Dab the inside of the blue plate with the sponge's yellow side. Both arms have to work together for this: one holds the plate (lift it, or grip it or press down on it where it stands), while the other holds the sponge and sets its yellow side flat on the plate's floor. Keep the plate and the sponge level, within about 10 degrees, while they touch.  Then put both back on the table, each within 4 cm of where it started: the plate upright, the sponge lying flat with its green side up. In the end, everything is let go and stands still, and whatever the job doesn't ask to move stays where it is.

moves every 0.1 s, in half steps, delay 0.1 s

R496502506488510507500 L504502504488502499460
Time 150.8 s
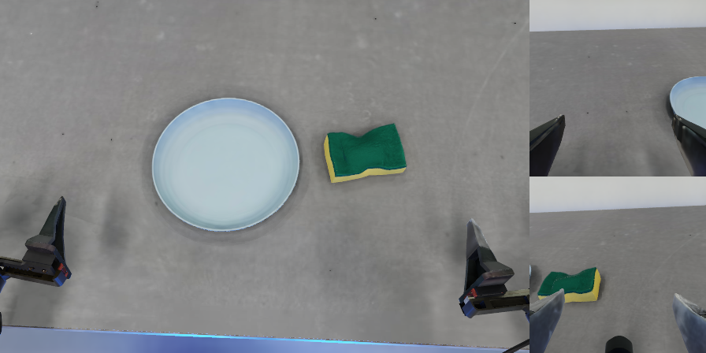C566 R564620291485524596598513512085 L434623299519526595598498481086

R491506513479522513500 L506504508478502495460
R489502523477532519500 L513496513476502493462
R492498531477538521500 L519494519476504493480
R488498533477538521500 L521496521474504494492
R486500533479536521500 L519496521474502494500
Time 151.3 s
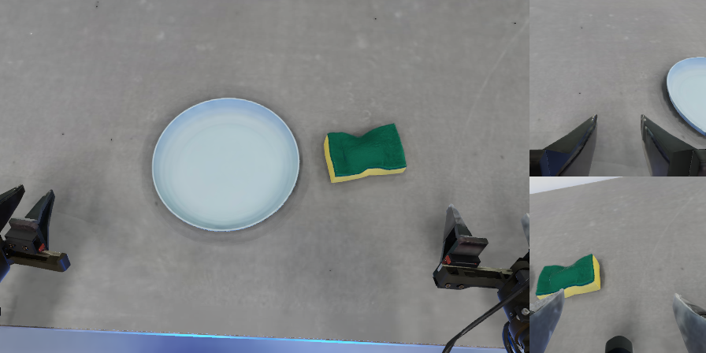C566 R560623294494541591598521497085 L436626301520543588598493481035

R484506533477536521500 L521498521473504492500
R482508531475536522500 L521502519471504492500
R482512527473534522500 L521502517471504492500
R484514525473534520500 L519502517472502494500
R484516525471534518500 L521504517472504494500
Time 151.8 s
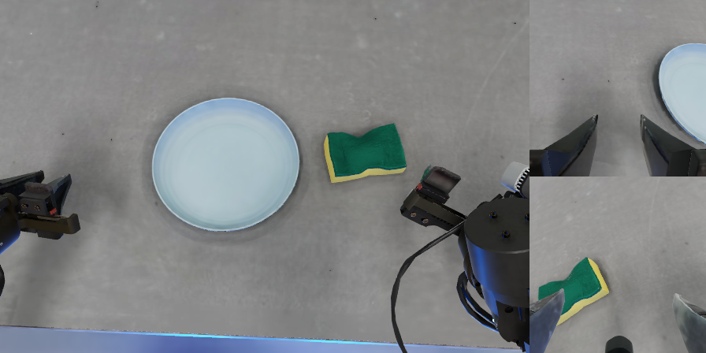C566 R554624303509561579588533464085 L440627306524564573597483482034

R484516525471534518500 L521504517470504494500
R481518523471532518500 L521504517470504494500
R481520521471532518500 L521504517470502494500
R481518521471534518500 L521506515470502494500
R481518521469534518500 L521506513469504492500
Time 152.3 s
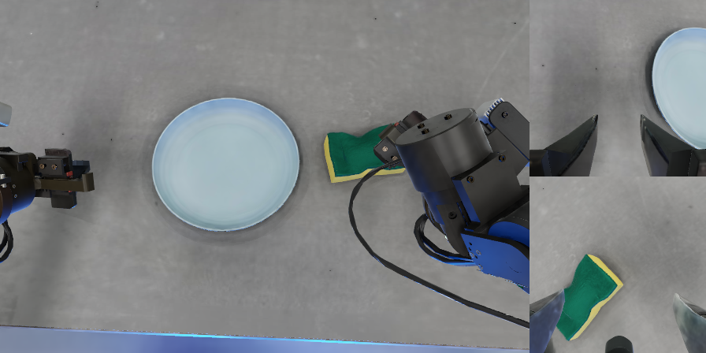C566 R548627310516579560571533438085 L445629311528579554596476486034

R481518519469532518500 L523506513469504492500
R483518519469532516500 L521506513468504494500
R483518517469532516500 L521506513468504494500
R483520517467532516500 L521506513468504494500
R481520517467532516500 L519508513468502494500
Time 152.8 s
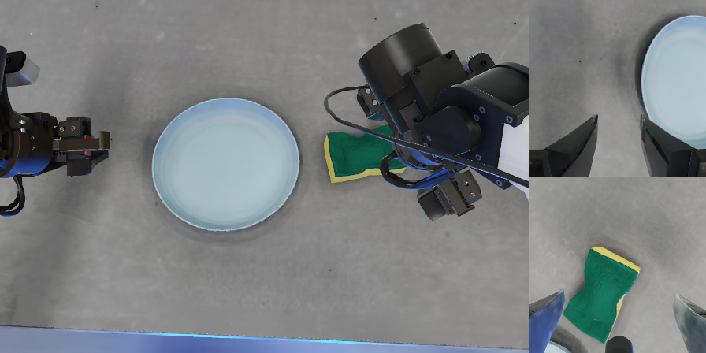C566 R542630316514591539551527418085 L449630315533588535595469490034

R483520515469530514500 L519506511470502494500
R492516504476520507500 L512504503478502495500
R494514500480516505500 L510504501482502497500
R494512504480516505500 L510504503482502497500
R494514506482516505500 L510504505482502497500
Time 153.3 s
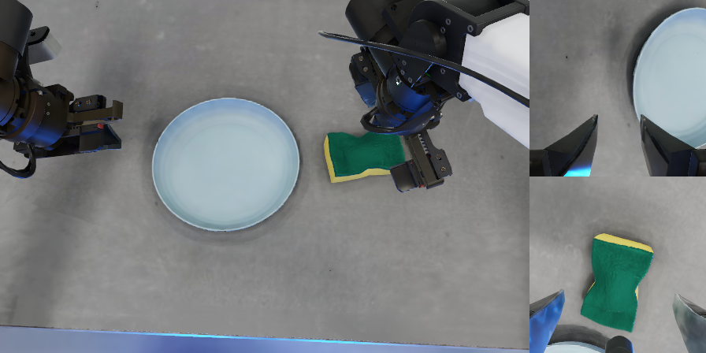C566 R537632321507598518531515406085 L452631318536592516593464495034

R498514502482516503500 L510504501484502497500
R500512498486510501500 L508502498490502497500
R500512498484512503500 L508502500486502497500
R498512500482516505500 L508500504482502497500
R498514500478520507500 L508504502480502495500
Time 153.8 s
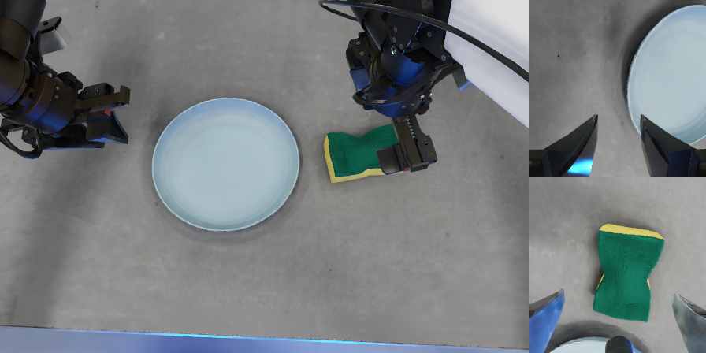C566 R534633324502600509521508403085 L454632320538592506593462499034

R500514496480516503500 L506502498484502497500
R506512494488508499500 L504502496490502499500
R507510492492504496500 L502500496
R505508492494502496500 L502500496
R505508492494502496500 L504502496
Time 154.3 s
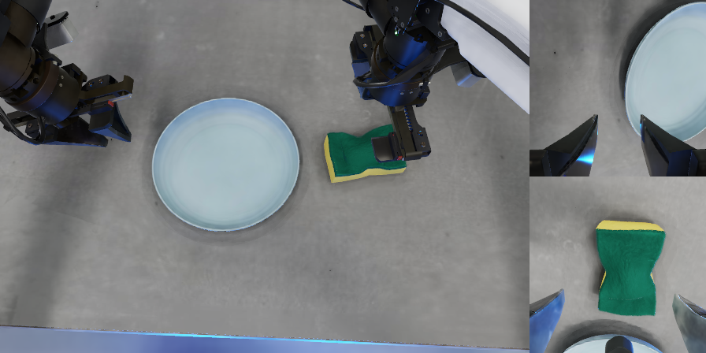C566 R534633325498600502514502401085 L454632320539592499592461502034

R508510494494502496500 L504502498
R506508496
R504504498
hold
hold
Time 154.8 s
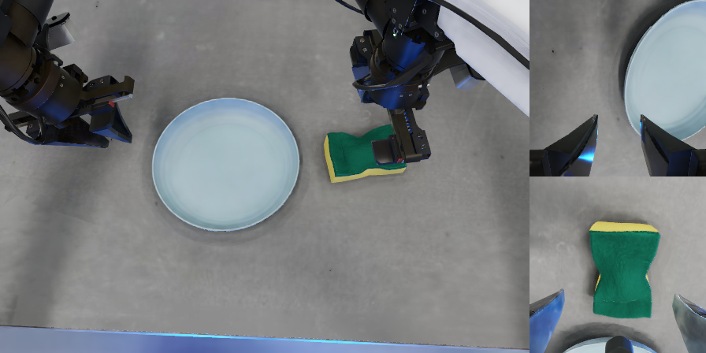C566 R534634324499600499513499401085 L455632320539592498592461501034

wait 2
R500522498 L512522501
R500540496 L526544502
R500532498 L520538501
R498528504 L516534503
R498530502 L516534505
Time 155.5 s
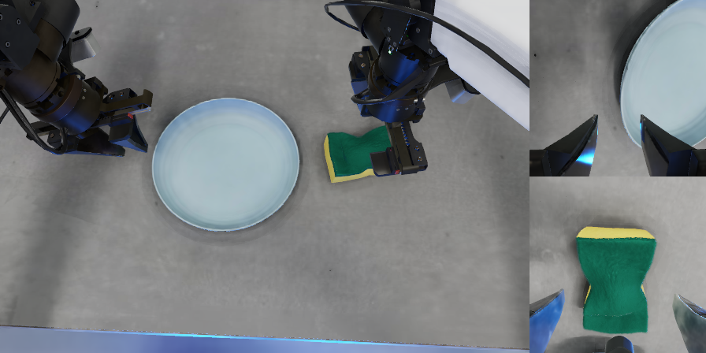C566 R535640323500600498513498401085 L458638320539592497592461500034

R500534500 L518538503
R500528500 L514530503
R498522502 L510526503
R498516502 L508522504
R498516502 L506520504
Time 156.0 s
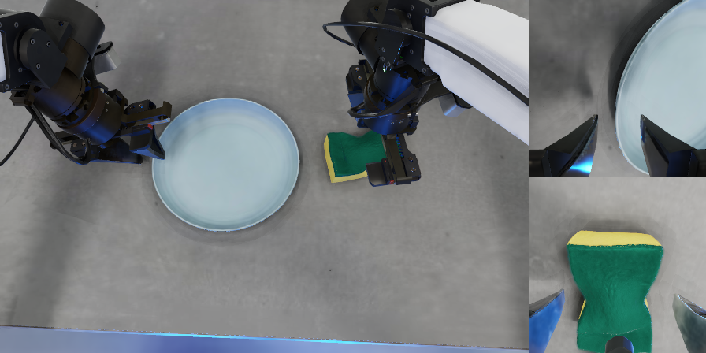C566 R535646323500600498513498401085 L463645320540592497592460500034

R500514500 L504516502
R500514500 L502516500
R500512500 L502518500
R500512500 L502518500
R500508500502500500460 L500512500500498502466
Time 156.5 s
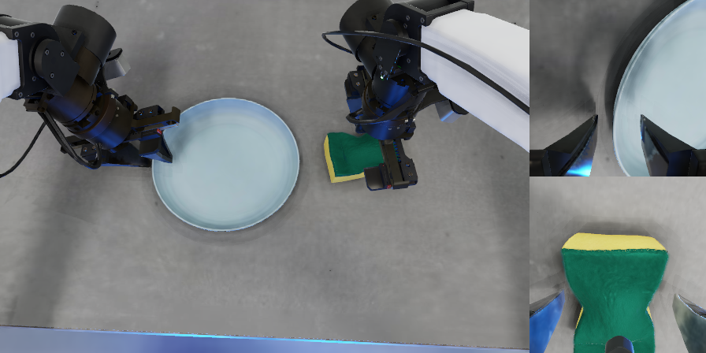C566 R535649322500600498513498401085 L464647320540592497592460500034

R500504502502500500460 L498506502500498502466
R500502502502500500460 L496504500500498502481
R498500502500500500460 L496504500
R498500500500500500460 L496502500
R498500500500500500460 L496502500
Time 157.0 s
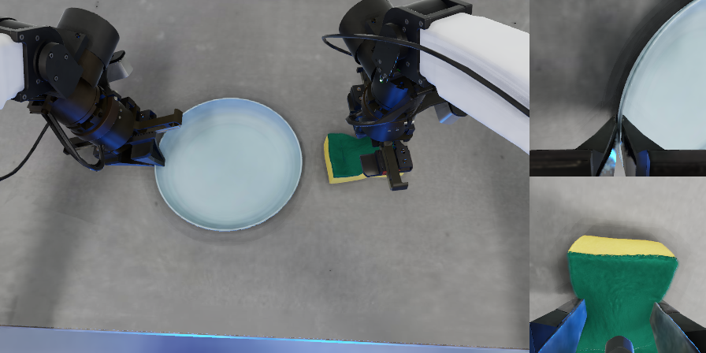C566 R535649323500600499513499401046 L465649320540592497592460500003

R500500500500500500460 L496502500
hold
hold
hold
hold
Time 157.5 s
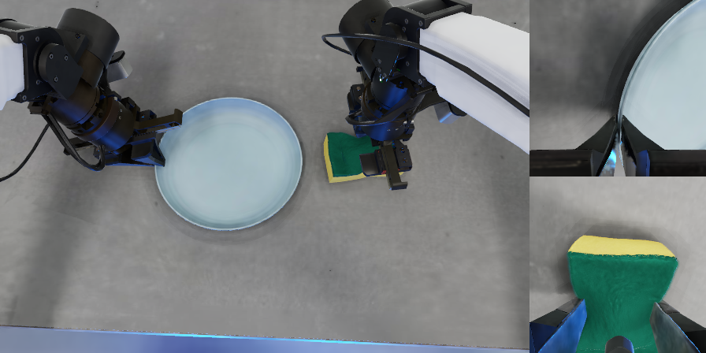C566 R535649323500600499513499401046 L465649320540592498592460500003

R496474500
R494446500
R462432498502500502490
R431432492
R417458489500500502490
R423484487498500502490
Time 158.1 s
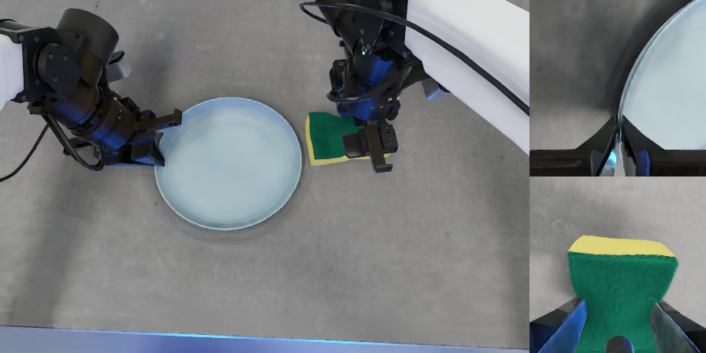C566 R525637324499600502514502401046 L465649320540592498592460501003

R433498490
R432498494500502502490
R427498492
R427500492
R431504492500502502490
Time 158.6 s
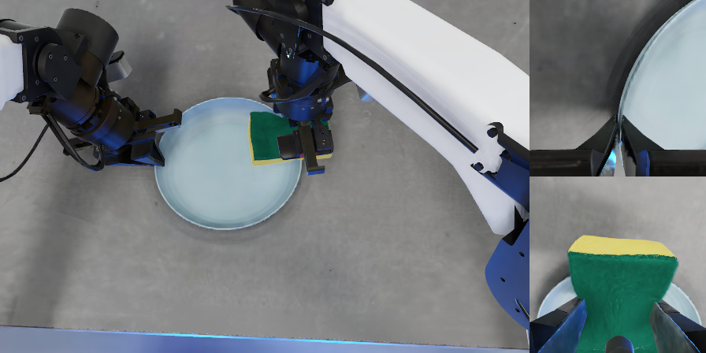C566 R509636323498600503514503401046 L465649320540592498592460501003

R441506494
R450506495
R462506496
R476506495
R484510495500502500490
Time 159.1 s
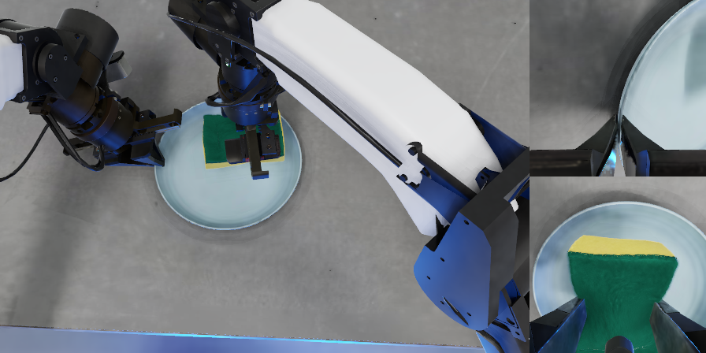C566 R493637322496600504514504401046 L465649320540592498592460501003

R486512497
R486514499
R486512501
R488512501
R488512501
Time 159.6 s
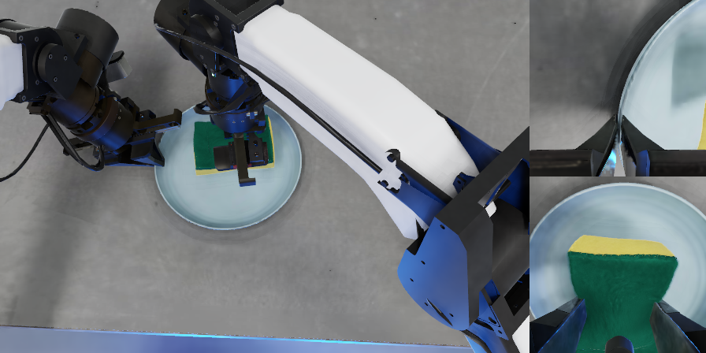C566 R490639321497600503513504401046 L465649320540592498592460501003

R486512501
R490508501
R496504498
R500502500
hold
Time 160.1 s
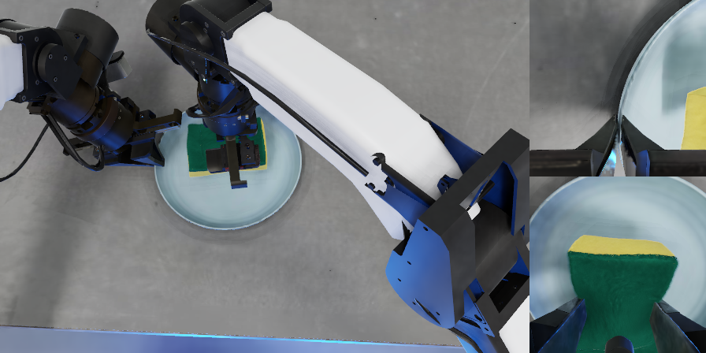C566 R488641321497600504513504401046 L465649320540592498592460501003

hold
R502518498498500498490
R502530496496500496490
R500532496494500494490
R500528496494500494490
R502522496494500494490
R502514496
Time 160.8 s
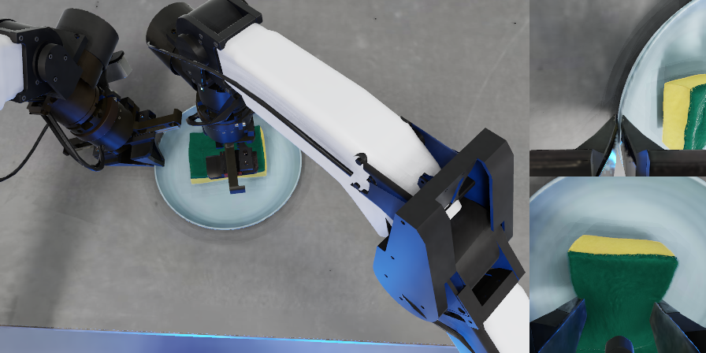C566 R488647321499600501513501401046 L465649320540592498592460501003

R502514496
R502514496
R500518496
R500514496
R500510496
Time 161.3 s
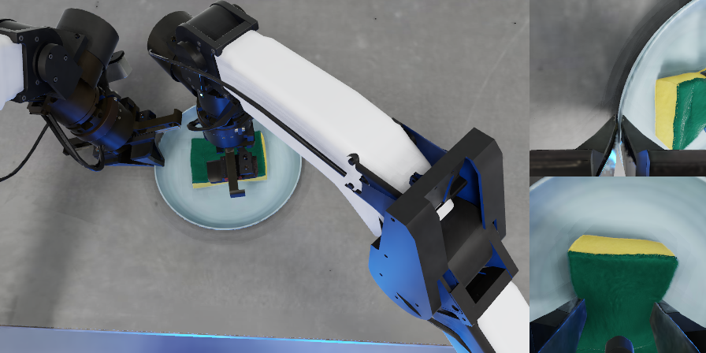C566 R488650321500600500513500401046 L465649320540592498592460501003

R500510496
R502510496
R502510496
R502510496
R502508496
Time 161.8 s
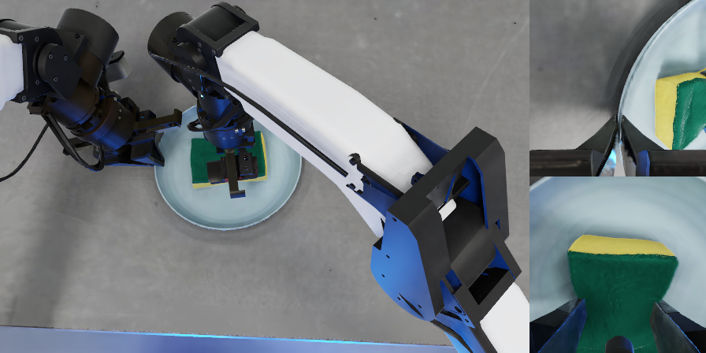C566 R488650321500600500513500401046 L465649320540592498592460500003

R502508496
R500508498
R500508498
R500508498
R500508498
R500508498
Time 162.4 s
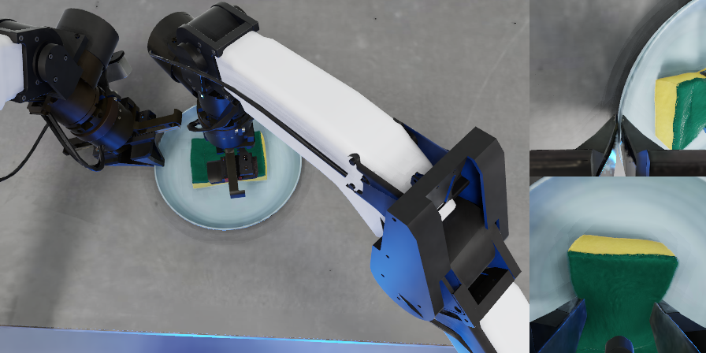C566 R488650321500600500513500401046 L465649320540592498592460500003

R502508498
R502508498
R504480498
R506452498
R540430500
R572416502
R585436509
R583462513
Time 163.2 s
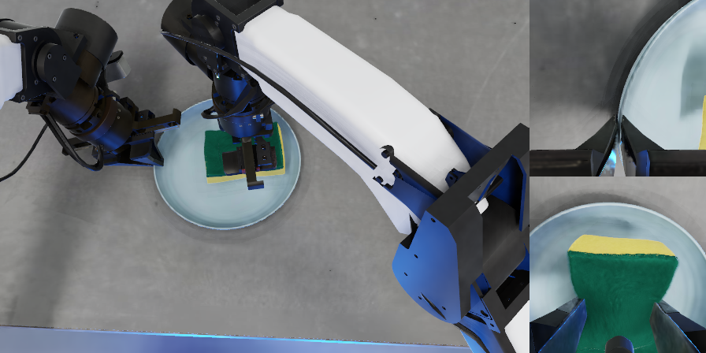C566 R494641319502600498514498401046 L464649320540592498592460501003

R575480511
R541482510504498504490
R541482512506498506490
R557484509504498504490
R573482512
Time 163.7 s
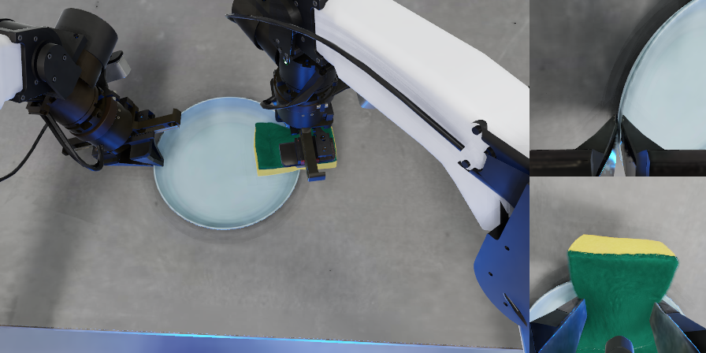C566 R512638320502600497513497401046 L464649320540592498592460501003

R547482513504498504490
R543492511504496504490
R553502509504496504490
R565502512504498504490
R545496515506498504490
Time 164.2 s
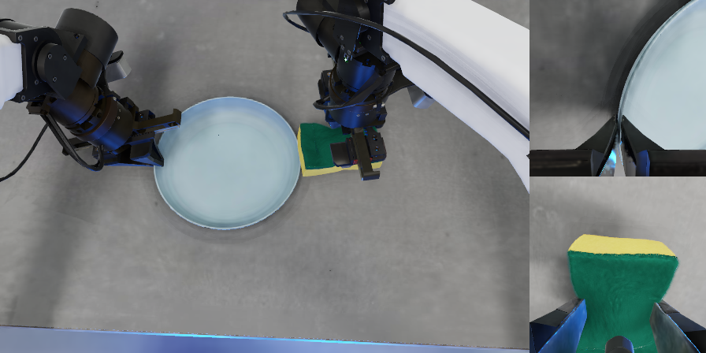C566 R527640321502600497513496401046 L464649320540592498592460501003

R523506511506498504490
R512514507506498504490
R515516509506498504490
R513508511506498504490
R509504511506498504490
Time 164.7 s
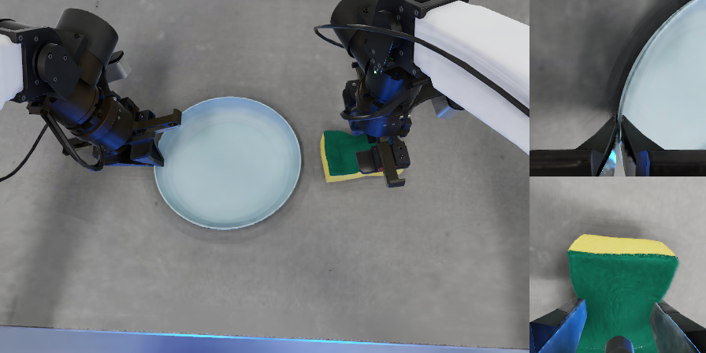C566 R533645321501600497513497401046 L464649320540592498592460501003

R505496512506500504490
R501496510
R499498510
R498500508
R498502508
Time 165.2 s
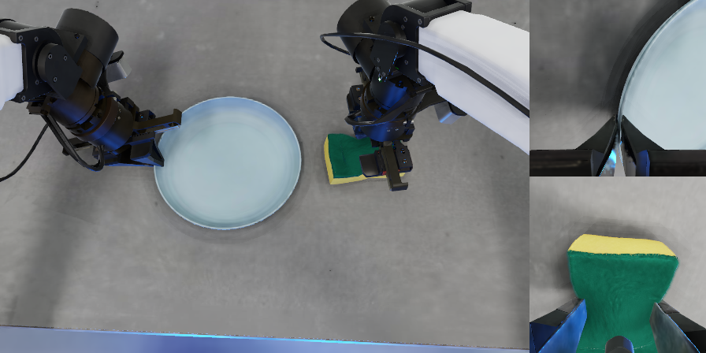C566 R534648322501600498513498401046 L464649320540592498592460501003

R498502508
R498496508
R498492506
R498490506
R498490506
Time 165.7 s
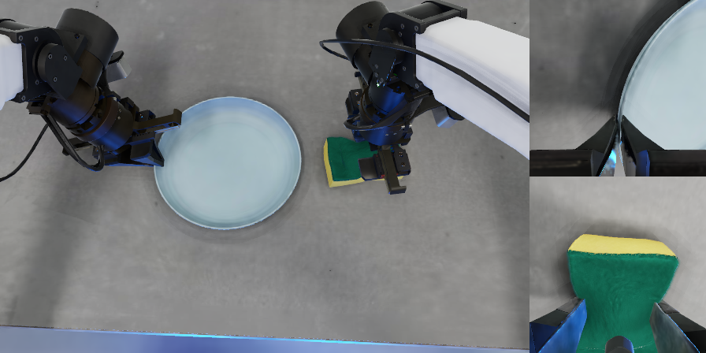C566 R534651322501600498513498401046 L464649320540592498592460501003

R498490506
R498490506
R498490506
R498492504
R498494504
R500496504
hold
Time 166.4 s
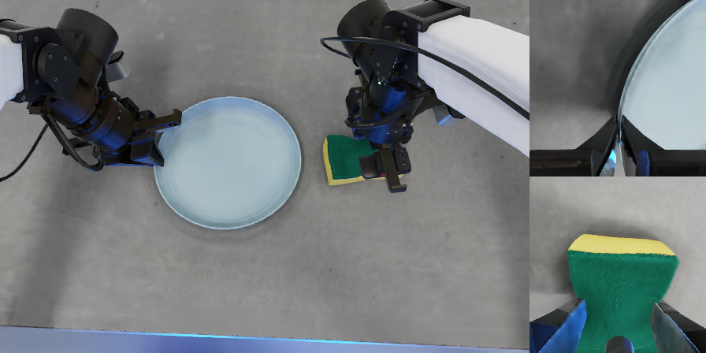C566 R534650322500600499513499401046 L464649320540592498592460501003

hold
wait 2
R500498500500500500540 L500500500500500500531
R500500500500500500540 L500500500500500500531
R500500500500500500533 L502500500500500500521
R500500500500500500513
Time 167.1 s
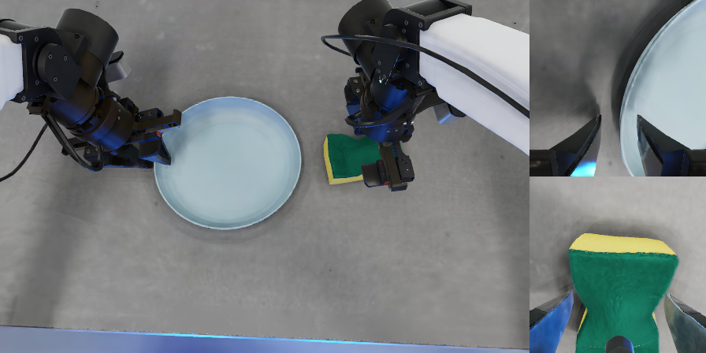C566 R534649322500600499513499401077 L464649320539592498592461501030

hold
hold
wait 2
R500490500 L496490500
R500480500 L492480500
R500440500 L476442501
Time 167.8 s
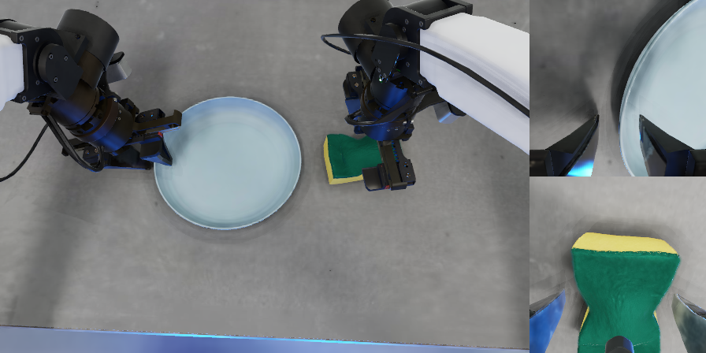C566 R534648323500600500513500401084 L464649320538592497592462501032

R500408496 L462408504
R502406494 L462408502
R505424490 L470426496
R505464488494500496500 L484458493
R503490490494500496500 L494480496
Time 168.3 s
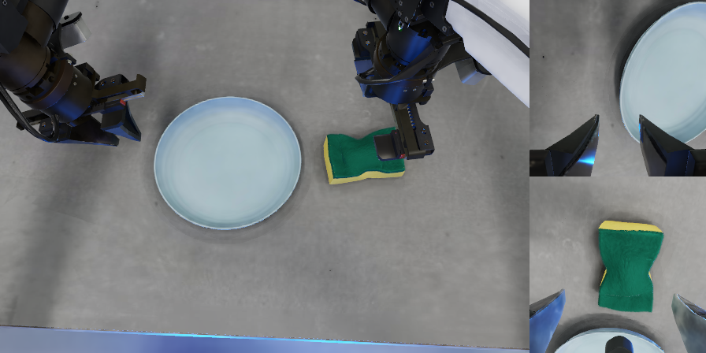C566 R534630324499600501513502401084 L457632321538592498592462502032

R504504494 L500492498
R502504496 L500494502
R502504498 L500494502
R502504498 L500492502
L500494502
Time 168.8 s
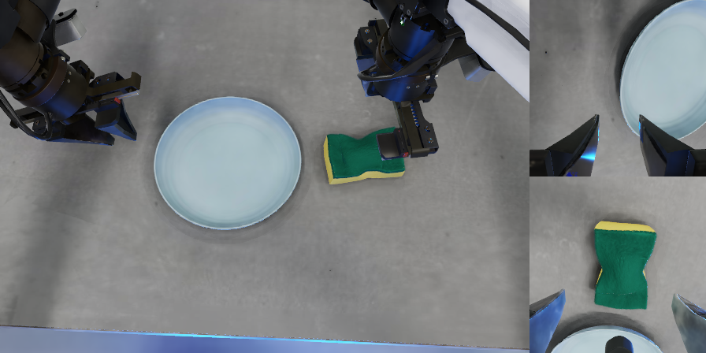C566 R534629323500600500513500401084 L456631320539592497592461502032

L502496502
hold
hold
hold
hold
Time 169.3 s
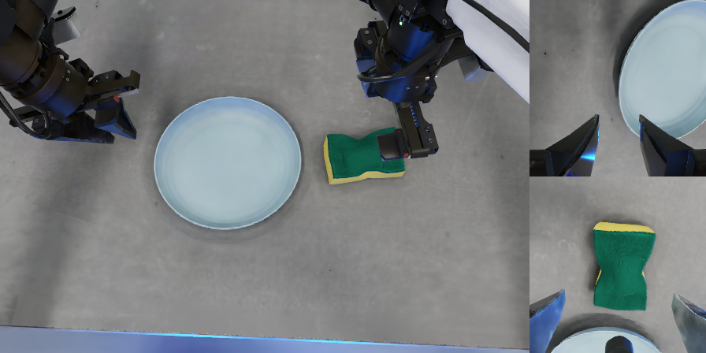C566 R534629323500600499513499401084 L456631320539592497592461501032

hold
hold
hold
hold
hold
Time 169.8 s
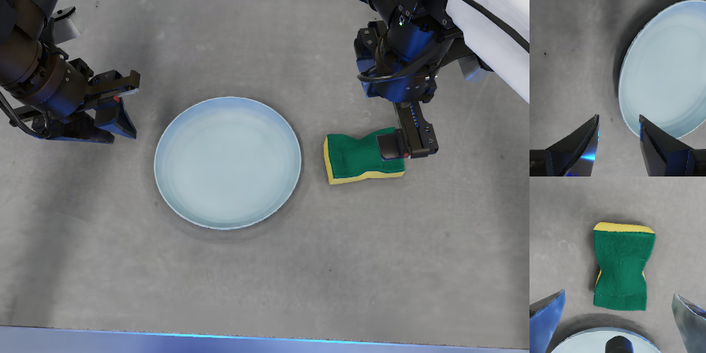C566 R534629323500600499513499401084 L456631320539592498592461501032

hold
hold
hold
hold
hold
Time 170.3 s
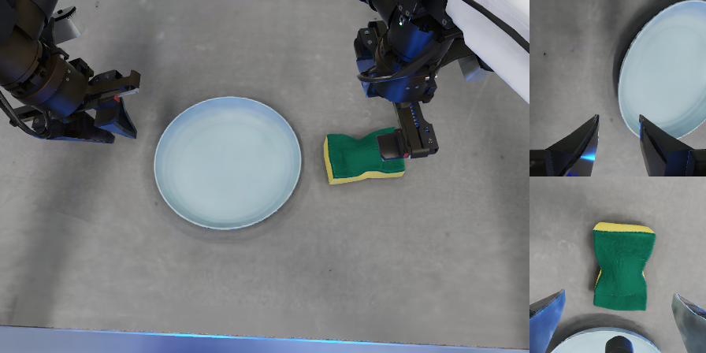C566 R534629323500600499513499401084 L457631321539592498592461501032

done
